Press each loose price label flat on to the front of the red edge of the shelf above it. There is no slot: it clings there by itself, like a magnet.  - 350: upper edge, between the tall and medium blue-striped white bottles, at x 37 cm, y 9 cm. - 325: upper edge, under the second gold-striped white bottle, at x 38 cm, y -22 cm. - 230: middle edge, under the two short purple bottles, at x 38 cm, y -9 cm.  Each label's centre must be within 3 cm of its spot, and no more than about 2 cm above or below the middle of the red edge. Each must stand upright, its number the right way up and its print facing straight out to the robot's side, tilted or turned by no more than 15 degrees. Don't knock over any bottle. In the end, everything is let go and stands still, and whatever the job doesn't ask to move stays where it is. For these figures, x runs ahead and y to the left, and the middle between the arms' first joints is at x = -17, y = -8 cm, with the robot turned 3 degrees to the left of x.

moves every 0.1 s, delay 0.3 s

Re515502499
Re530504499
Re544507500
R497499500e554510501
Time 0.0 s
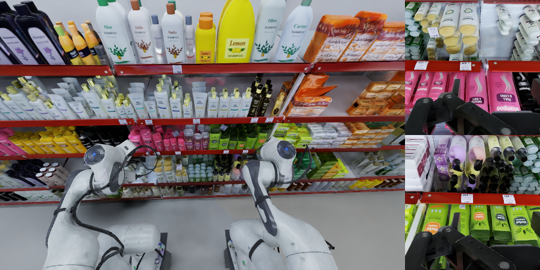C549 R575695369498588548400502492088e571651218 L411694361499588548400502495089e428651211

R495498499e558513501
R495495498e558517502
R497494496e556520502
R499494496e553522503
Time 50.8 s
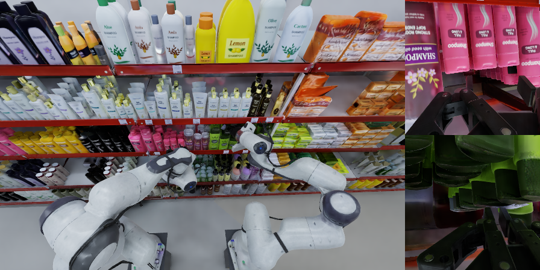C549 R546697435468542585406499466014e637667294 L458711400464529589407491466061e424625265

R501502502500502498500 L500564476474484483500
R501502502500502498500 L501558476476484484500
R501502502499502498500 L503560476478484486500
R501502501 L505562476480485487500
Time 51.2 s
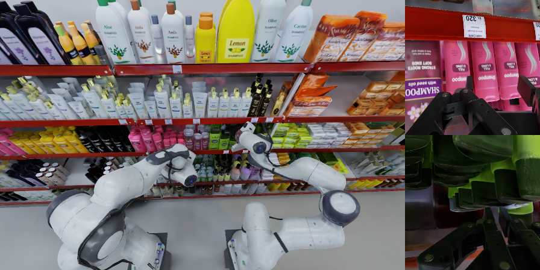C549 R546698435469542585406499466014e637667295 L459721400465544582407491465061e426625269

R501502501 L506558476482485488500
R501502501 L507560476483485489500
R501502501 L508560477485484490500
R501502501 L508557477487484490500
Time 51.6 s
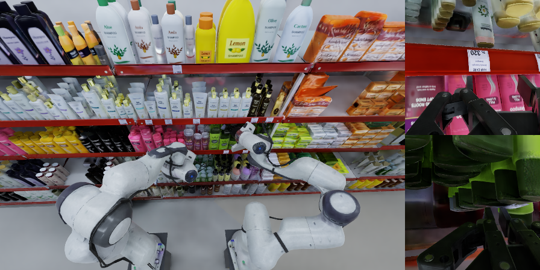C549 R546698436469542585406499466014e637667295 L461735399466559573407491465061e429625277

R501502501 L507554478488484490500
R501502501 L506548479490484490500
R501502501 L504540480491484491500
R501502501 L503533481493484492500
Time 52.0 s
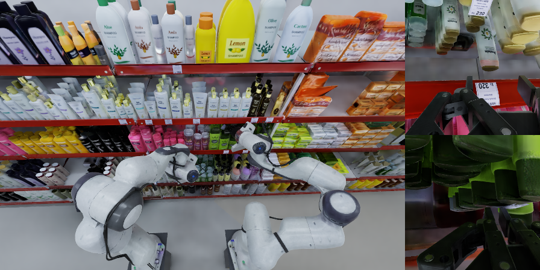C549 R546698436469542585406499466014e637667295 L463748398467565568407489466061e434626286

R501502501 L502527482494485492500
R501502501 L501522482495485492500
R501502501 L500520482495485492500
R501502501 L499518481495485493500
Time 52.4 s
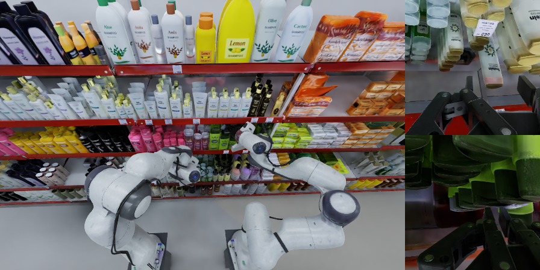C549 R546698436469542585406499466014e637667295 L465758397468569564407488466061e438628293

R501502501 L499518481495485493500
R501502501 L499519482495485493500
R501502501 L499518482496485493500
R501502501 L499515482496485493500
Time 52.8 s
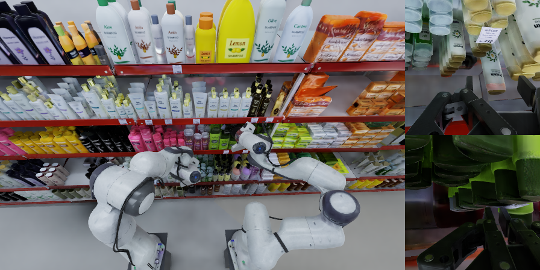C549 R546698436469542585406499466014e637667295 L466761397468570563407488466061e440629296

R501502501 L498513482496484493500
R501502501 L498510482496484493500
R501502501 L497509482497484493500
R501502501 L497508481497484493500
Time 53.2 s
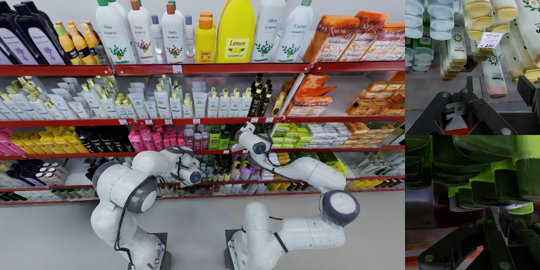C549 R546698436469542585406499466014e637667295 L467764397468571563407488467061e441630297

R501502501 L497508481497484493500
R501502501 L496508481496485494500
R501502501 L493508482496486494500
R501502501 L491507484496486495500
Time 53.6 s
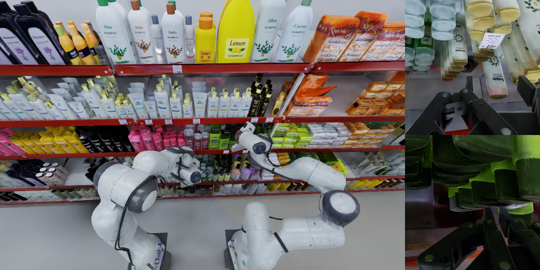C549 R546698436469542585406499466014e637667295 L467764397468571563407489466061e442630298

R501502501 L491505487496487495500
R501502501 L493503490497488496500
R501502501 L495501493497491496500
R501502501 L497500494498493497500
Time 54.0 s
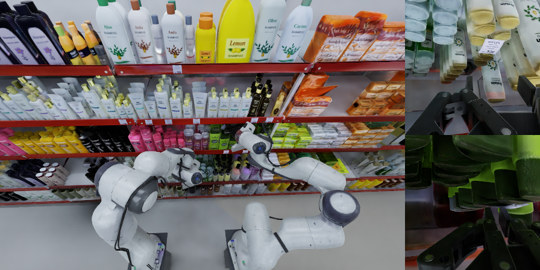C549 R546698436469542585406499466014e637667295 L468765394467572561408490462061e442630298

R501502501 L498500496498495497500
R501502501 L499499497499497498500
R501502501 L499498498
R501502501 L500498499
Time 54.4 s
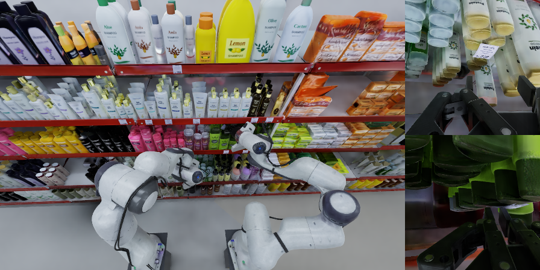C549 R546698436469542585406499466014e637667295 L466766393465574558411492456061e442630297

R501502501 L500497499
R501502501 L500497500
R501502501 L500497500
R501502501 L500498500
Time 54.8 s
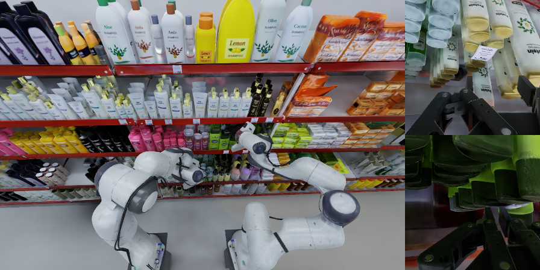C549 R546698436469542585406499466014e637667295 L466767392464575556412492454061e442630297

R501502501
R501502501
R501502501
R501502501
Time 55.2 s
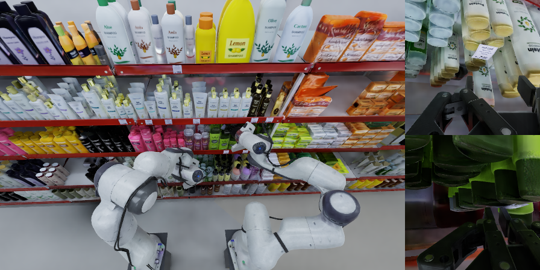C549 R546698436469542585406499466014e637667295 L466766392464574556411492454061e442630297

R501502501
R501502501
R501502501
R501502501 L499503503
R501501501 L497506507
L493513515499501501500
R501500501 L490520523
L488529530
R501499501 L489536537
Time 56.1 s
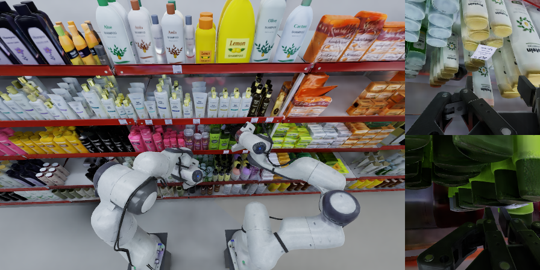C549 R546698436469542585406499466014e637667295 L466766392465575556412493454061e442630297

R501498501 L491542538
R501498501 L494544536
R501498501 L498538529
R500497501 L500535525
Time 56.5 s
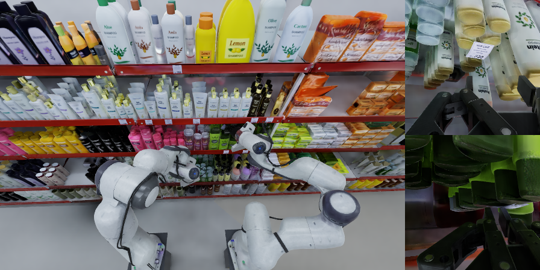C549 R546697436469542585406499466014e637667295 L460769397464575555411491454061e442632301

R500497501 L501530522
R499496501 L501527520
R499496501 L501523517
R499495501 L501522516
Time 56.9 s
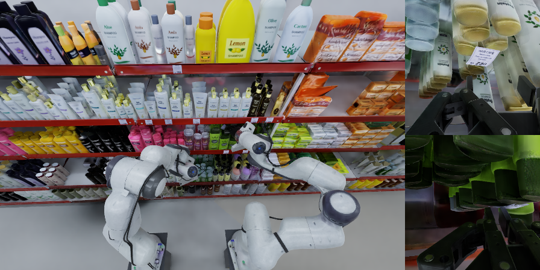C549 R546697436469542585406499466014e637667295 L458777402464576554412490454061e445636309

R500494502 L501521515
R499493502 L501521515
R499493502 L501520515
R498491503 L502520514
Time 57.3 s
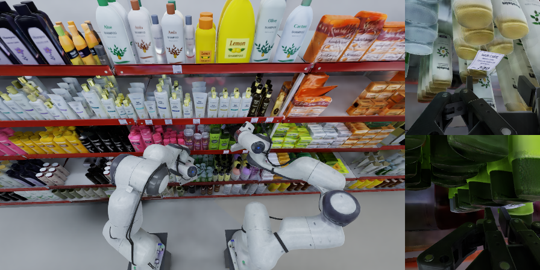C549 R545698435471544585405499468014e637667295 L457781404464575554412490454061e447638313

R498490503 L502519513
R498490503 L503518512
R499490504 L503516511
R500490504 L503515510
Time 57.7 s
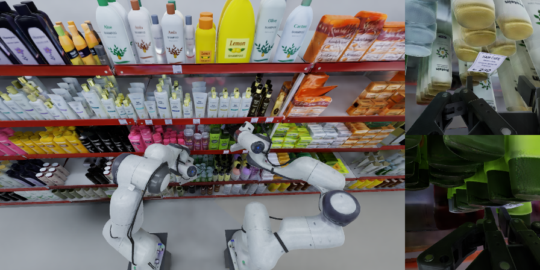C549 R545698435470544585405499468014e637666295 L456782406463575555412490454061e447640315

R501491504 L503514510
R502491504 L503514510
R502492504 L503513509
R502492504 L503513508
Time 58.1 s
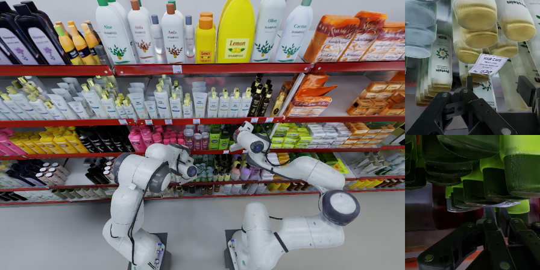C549 R543697435470544585405498468014e636666295 L456783406463575555412490454061e448641316

R502492504 L502511505
R503494504 L502507503
R503496504 L501502501
R502499503 L501497500
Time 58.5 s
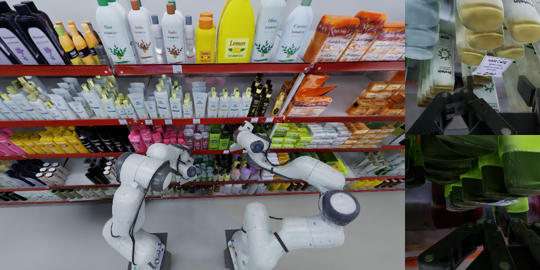C549 R543696435470544585406499467014e636666295 L456786408464575556411491455061e448642318

L500495499
L500495498
L500495498
L500495498
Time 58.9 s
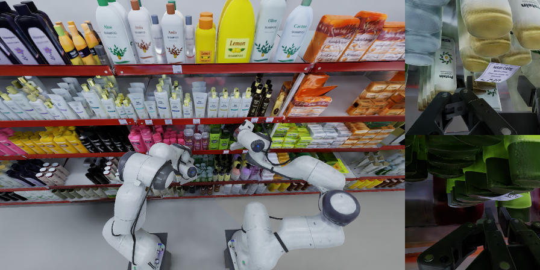C549 R544695436471543585405500468014e636666295 L457788409464575556411491455061e449644320

L500495498
L500495498
L500496498
L499497497
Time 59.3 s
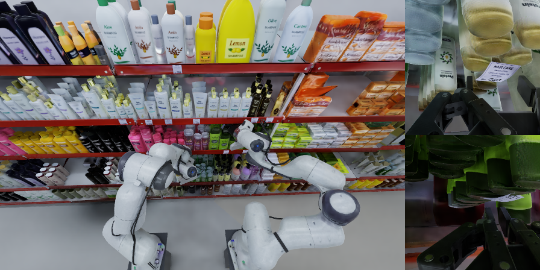C549 R544695436471544585405501468014e636665295 L457788409464575556411491455061e449644320

L499498496
L498499496
L498500497
L498500498
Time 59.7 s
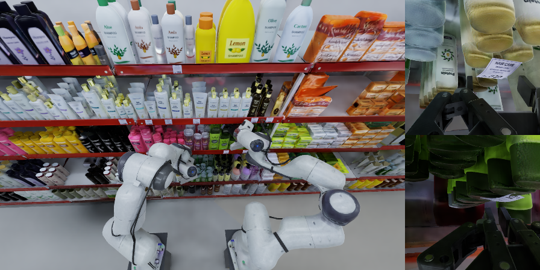C549 R544695436471544585405501468014e636665295 L457787410465575556411492455061e449643319

hold
hold
hold
hold
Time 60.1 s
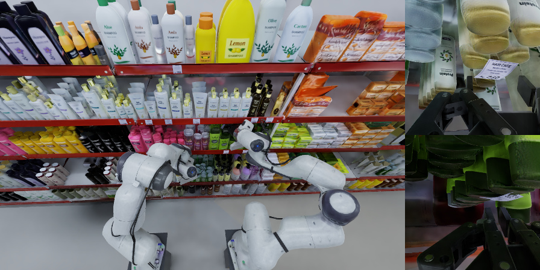C549 R544695436471544585405500468014e636665295 L457787409465575556411492455061e449643319

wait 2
R499500500 L500500501500500501500
R497500500501499500500 L500500502
R494501500 L501500502
R491502500502497500500 L501500502
R491502500502497500500 L501501502
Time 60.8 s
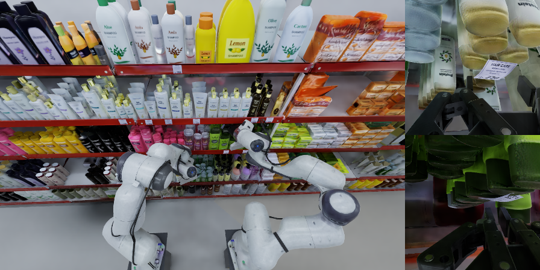C549 R544695436471544585405500468014e636665296 L457787408465575556411491455061e449643319

R492502500503497500500 L500503502
R496501501503498500500 L500505502
R498500500 L500507502
R500501500 L500508502
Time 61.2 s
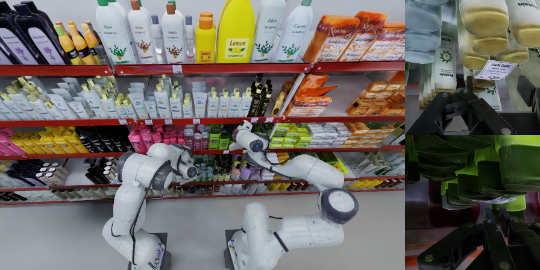C549 R541696435469544584406499465014e635665297 L457787408465575556411491456061e449643319

R500501500 L500509502
R500502500 L501509502
R500503500 L501509502
L501509502
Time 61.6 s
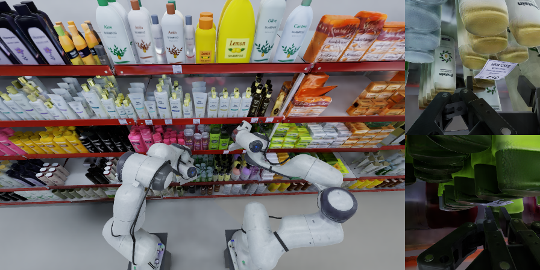C549 R540697436468543584406500465014e635665298 L457787409464575556411491456061e449643319

R501501500 L500509502
R502501499 L500509502
R503501499 L500509502
R505501499 L501507503
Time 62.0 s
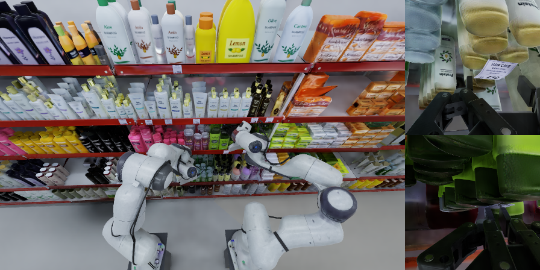C549 R540698436468543584406500465014e635665298 L457787409464575556411491456061e449643319

R506501499 L502505504
R508501499 L502503504
R509501499 L501501503
R510501498 L501499502
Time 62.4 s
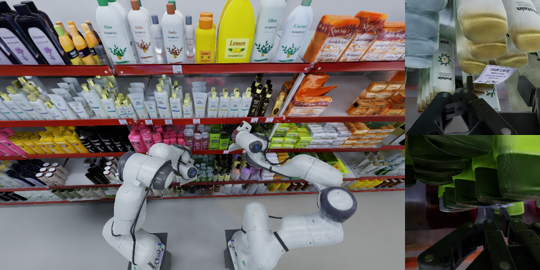C549 R540697436468543584407500464014e635665298 L456789408464575555411490455061e449644320

R511501498 L500498500
R512501497 L500498500
R513501497 L500498499
R513501496 L500498499
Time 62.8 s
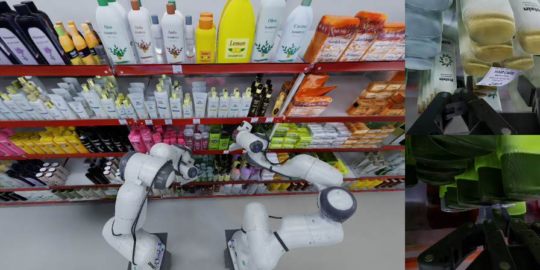C549 R541697436468543584406499465014e635665298 L457790409464575556411491455061e450645321

R513502496 L500498499
R512502495 L500498499
R512501495 L500498499
R512501495 L500498499
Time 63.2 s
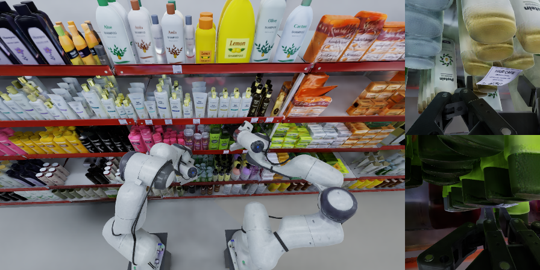C549 R543697437468542585406499465014e636666297 L457789409464575556411491455061e450645321

R512501495 L500498499
R511501495 L500498499
R511501495 L500498499
R510501495 L500498499
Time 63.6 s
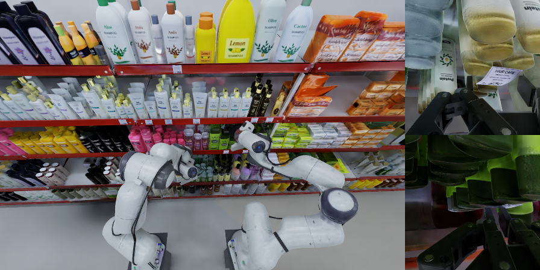C549 R544697437468542585406499465014e636666296 L457789409464575556411491455061e450645321

R509501495 L500498499
R508501495 L500498499
R506501495 L500498499
R506501495 L500498499
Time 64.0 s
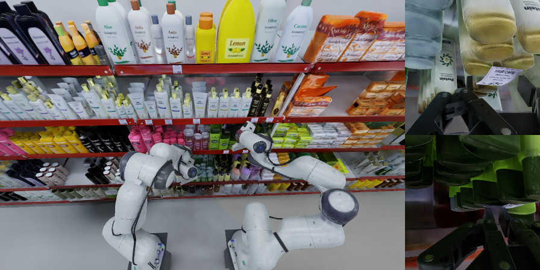C549 R546698437468542585406499465014e636666295 L457789409464575556411491455061e450645321

R505501495 L500498499
R505501495
R503501495 L499499498
R500501495 L499500498
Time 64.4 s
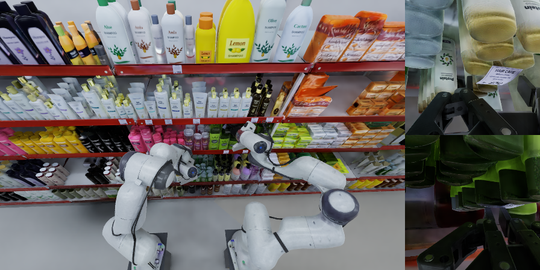C549 R547697437469542585406500465014e636666295 L457789409464575556411491455061e450645321

R498501496 L499500498
R497501497 L499500498
R498501499
hold
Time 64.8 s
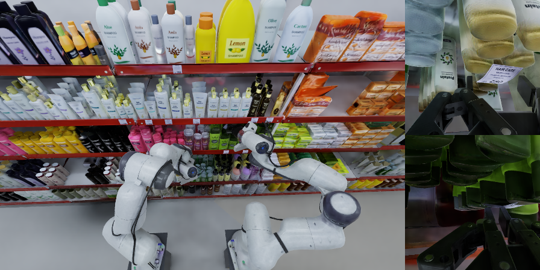C549 R549697436467541585407500464014e638668294 L457789410464575556411491455061e450645320

hold
hold
hold
hold
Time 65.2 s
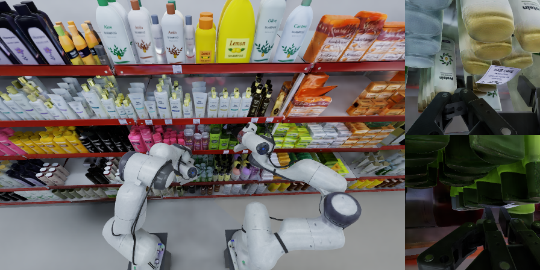C549 R548698435466541585407499463014e639670294 L457789409464575556411491455061e450644320

hold
hold
hold
hold
L500501500
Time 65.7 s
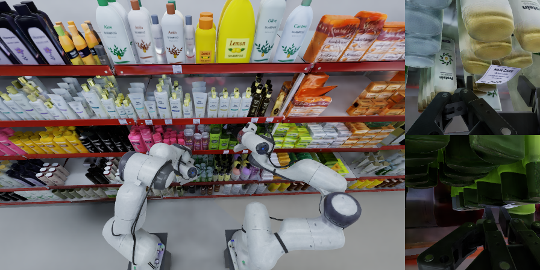C549 R548698435467541585407500464014e639670294 L457789409464575556411491455061e450644320

L500502500
L500503500
L500503500
L500504500
L500504501
L500504501
L500504501
L500504501
L500504501
L500504501
L500504501
L500504501
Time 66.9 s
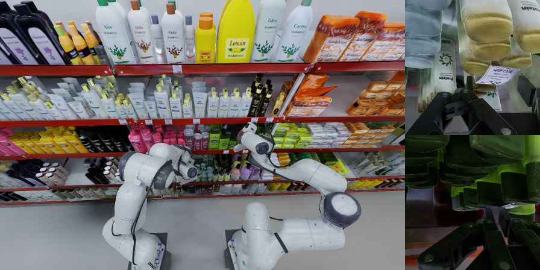C549 R548698435467541585407500464014e638669294 L457789409464575556411491455061e450644320

L500504501
L500503501
L501502501
L501501502
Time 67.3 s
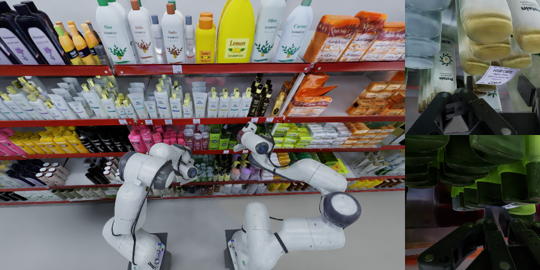C549 R548698435468542585407501464014e638669294 L457789409464575556411491455061e450644320

L501501502
L501501502
L501500502
L501500502
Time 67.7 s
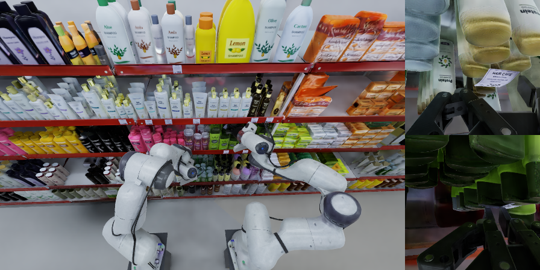C549 R548698435468542585407500464014e638669294 L456790408464575556411490455061e450645321

L501500502
hold
hold
hold
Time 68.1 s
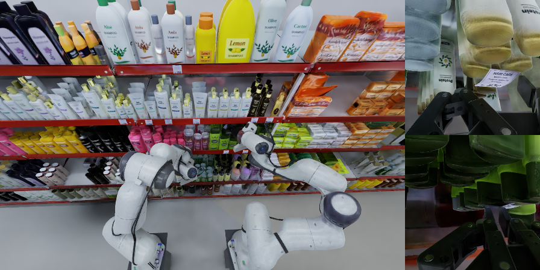C549 R548698435468542585407500464014e638669294 L457790409464575556411491455061e450645321

hold
hold
hold
L500499500
hold
L500498500
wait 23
L499500498
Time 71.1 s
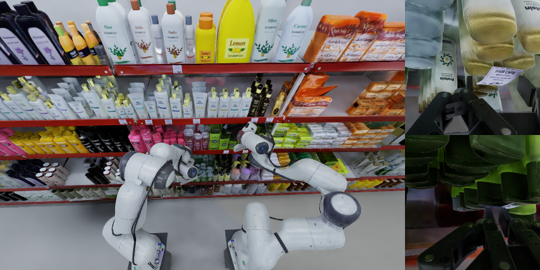C549 R548698436467542585407500464014e638669294 L457789410464575556411491455061e450645321

L499500498500500501468
L499500498500500501468
R500499500 L499500498500500501470
L499501498500500500483
R500497500 L499501498500500500483
R500495500 L500501498500500500483
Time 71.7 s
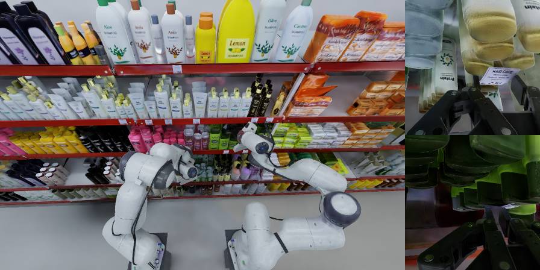C549 R548698436467542585407500464014e638669294 L457789410464574556411491456045e450645321

R501494500500502500500 L500501499
R502492500500504500500
R504491501499509500540
R505491501499515500540
R505491501498521500540
R502491499499523501528
R500491498499525501516
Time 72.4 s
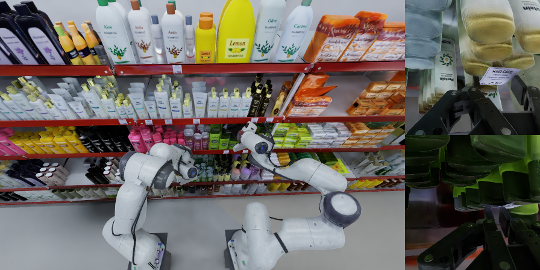C549 R549698436471542586405500468020e638668294 L457789409464575556411490456045e450645321

R501491498500525501500
R501491498499525501500
R500491498499526501500
R498492498499526502500
